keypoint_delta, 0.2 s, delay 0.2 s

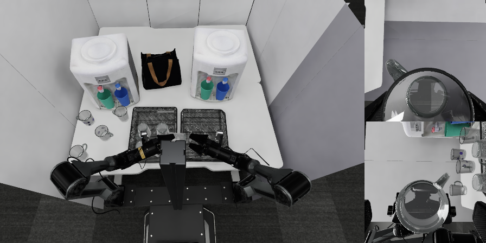R 52 826 342, -91 1 42, 1 100 -1, 99. L -38 826 346, 91 0 42, 0 -100 0, 70. Camera 1091, 1 88 47, 100 -1 0

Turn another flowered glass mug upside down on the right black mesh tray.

R457500499500513499499484501 L500500500500541500500459500
